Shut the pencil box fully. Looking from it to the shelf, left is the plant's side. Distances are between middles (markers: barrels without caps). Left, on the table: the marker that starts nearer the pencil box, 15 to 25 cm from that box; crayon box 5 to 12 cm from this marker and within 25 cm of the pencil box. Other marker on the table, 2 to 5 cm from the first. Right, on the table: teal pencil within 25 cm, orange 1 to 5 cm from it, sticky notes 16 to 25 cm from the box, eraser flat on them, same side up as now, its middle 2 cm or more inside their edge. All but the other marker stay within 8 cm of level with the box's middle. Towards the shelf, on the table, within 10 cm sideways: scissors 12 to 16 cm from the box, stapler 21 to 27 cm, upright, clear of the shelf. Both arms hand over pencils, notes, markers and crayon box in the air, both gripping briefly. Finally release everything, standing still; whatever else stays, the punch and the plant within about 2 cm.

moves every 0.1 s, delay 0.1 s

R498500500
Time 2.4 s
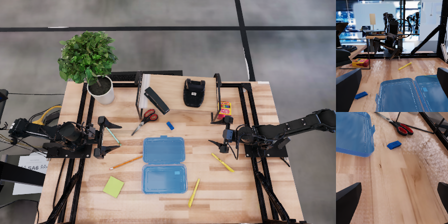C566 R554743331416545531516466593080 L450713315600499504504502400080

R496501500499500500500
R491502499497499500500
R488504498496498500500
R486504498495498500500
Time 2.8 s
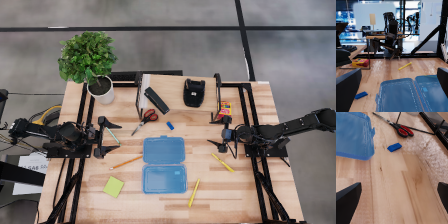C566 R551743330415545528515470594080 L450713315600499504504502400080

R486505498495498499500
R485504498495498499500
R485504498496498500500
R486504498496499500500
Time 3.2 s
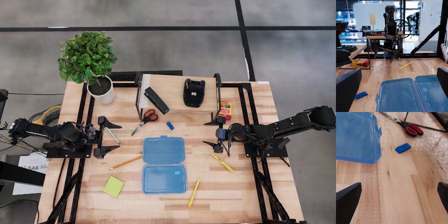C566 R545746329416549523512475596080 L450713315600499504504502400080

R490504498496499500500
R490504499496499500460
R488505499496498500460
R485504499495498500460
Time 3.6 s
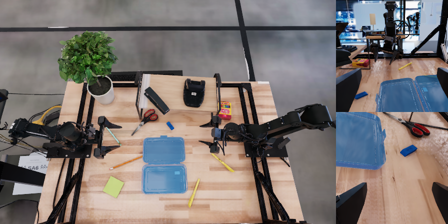C566 R541747329416550520511479597059 L450713315600499504504502400080

R486506499494498499478
R486506499494498500490
R487506500494498500500
R486505500495498500500
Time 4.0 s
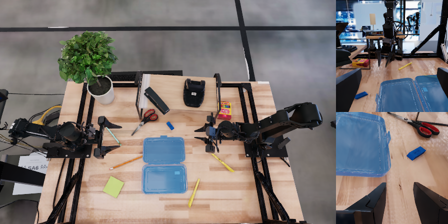C566 R535749329415551514509487599027 L450713315600499504504502400080

R486505500495498499500
R488505499495498500500
R488504501495498500500
R486504501494498500500
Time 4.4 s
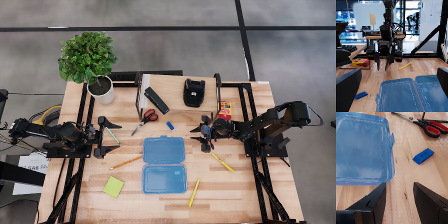C566 R530751329415552509506493600027 L450713315600499504504502400080

R486505501494498499500
R488504501494498500500
R489504500495498500500
R491504500496498500500
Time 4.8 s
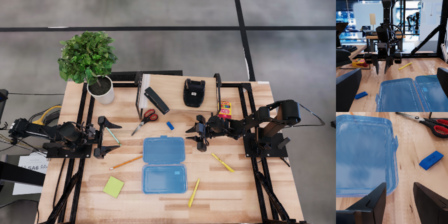C566 R524753329415553501503502600027 L450713315600499504504502400080

R492504500496498499500
R492502501496499500500
R492502501497499500500
R494503501497499499500
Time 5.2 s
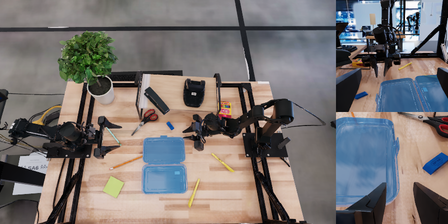C566 R521754330415553498501506600027 L450713315600499504504502400080

R494502500
R495502500497499500500
R496502501
R496503500498499500500
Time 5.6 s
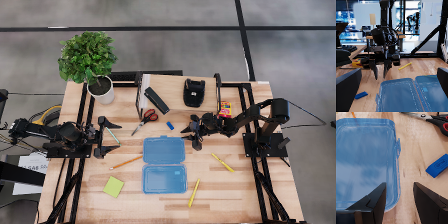C566 R519755330416554495500510600027 L450713315600499504504502400080

R496502500498499500500
R497502500
R496502500498500500500
R496502500
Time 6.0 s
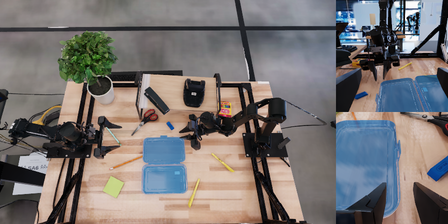C566 R517755330416553493499512599027 L450713315600499504504502400080

R497502501498499500500
R497502501
R497502501498499499500
R497502500
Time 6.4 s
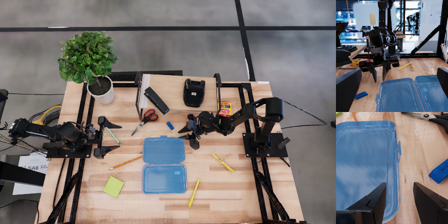C566 R516756330416553491498515599027 L450713315600499504504502400080

R496502500498500500500
R497502500
hold
hold
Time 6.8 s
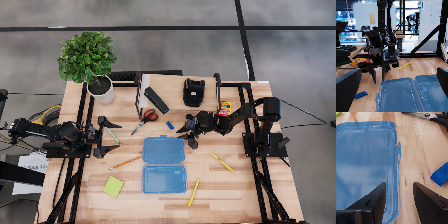C566 R514756330416553490498516599027 L450713315600499504504502400080

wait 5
R499502499 L501500498501501501500
R498502498 L502500496503501502500
R494504498 L505499492506502504500
R491505498 L507499489508503505500
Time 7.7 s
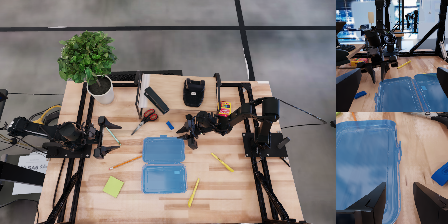C566 R514757330416553489498517599027 L451713314600501503503505400080

R490506498499499500500 L507500489508504505500
R490506498 L507500488508504506500
R489505498 L508501487509504507500
R490506499 L508500487509504506500
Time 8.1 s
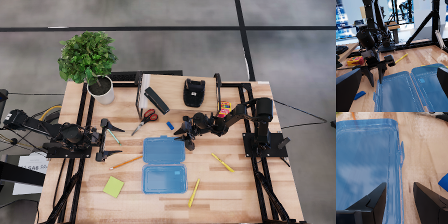C566 R510760329416553488497517598027 L454713309600509498497516401080

R491505499 L508501488509504506500
R492505499 L508501487509504506500
R494503499 L508501487509504507500
R497502499 L508501487509504506500
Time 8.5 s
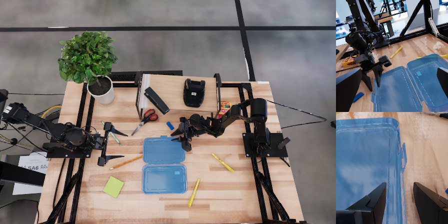C566 R506762328416553488497517598027 L457713304598518495490527404080

R498501499 L508502488508504506500
R499500500 L507501490507503505500
L505502493505502504500
R500500500500500500473 L505502491506503504500
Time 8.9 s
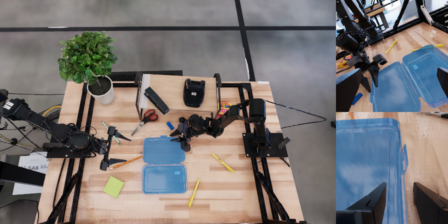C566 R506762328416553488497517598027 L460714300596527493483536408080

R500500500500500500473 L507503489507503505500
R500501500500501500485 L508502487508504506500
L508503488508504506500
L508503488508504505500
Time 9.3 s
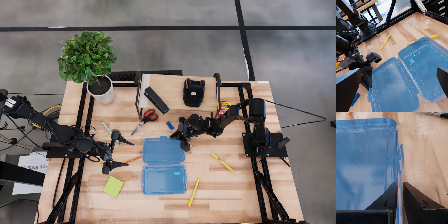C566 R506762328416553488497518598005 L463716295593535491476544413080

L508504489508503505500
R500497501502500500496 L507504488507503505500
R500496502504500500496 L508504488507503505500
R500492501507500500496 L508504488507503505500
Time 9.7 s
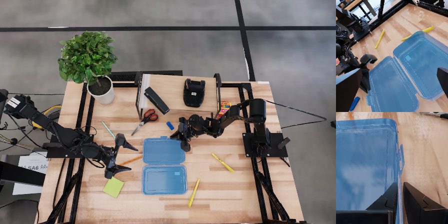C566 R506762328416553489498517599005 L467717291590542491468550420080

R500488500510500500496 L508504488507503505500
R501487501511500500496 L507505488507503505500
R501490501509500500496 L506504491505502504500
R500492501507501500496 L505503493504502503500
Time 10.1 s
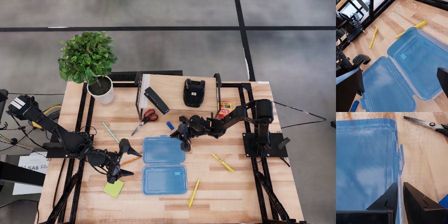C566 R505757329416554496497504600005 L470718286587549492462555426080

R500490499508501500496 L506503492504502503465
R500487499510500500496 L507504490505502504465
R500485499512500500496 L507505488506503504476
R500485498512500501496 L507507488506503504495
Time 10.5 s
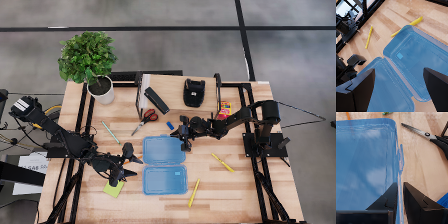C566 R506753328416554502497491600005 L472720283584554492457558430048

R500486497512500501496 L507505489505503503500
R500486497512500500496 L508505489505502504500
R501485497512501500496 L508506489505502504500
R501486497512501500496 L507506489505502503500
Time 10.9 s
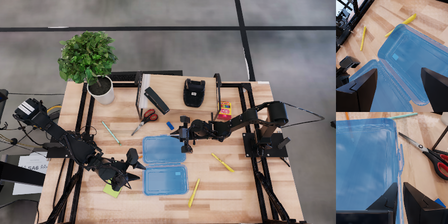C566 R506747327415552511497475597005 L475722278581559494452560436045

R500487495512500500496 L507506489505502503500
R500486495512500501496 L508506489505502503500
R501487494512500500496 L507506489505503503500
R501487494512500500496 L507507489504502503500
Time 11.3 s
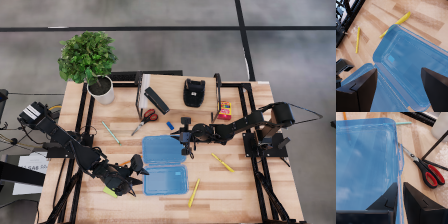C566 R506742325415549520497459591005 L478725274578562496447562442045

R500487494512500501496 L508507489504502503500
R500488493511501500496 L508507490504502503500
R500488492511501500496 L507506490504502503500
R500487492512500501496 L507507489504502503500
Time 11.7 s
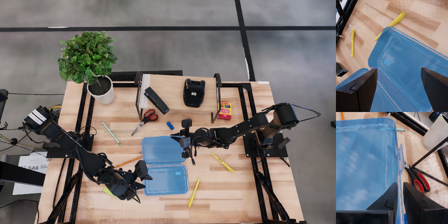C566 R506737322415545527497445583005 L481728269575566497443563447045

R501489491512500501496 L507507489504502503500
R501489491512500500496 L507509491505502503500
R500489490512500500496 L508508491504502503500
R500489491512501500496 L508508490504502503500
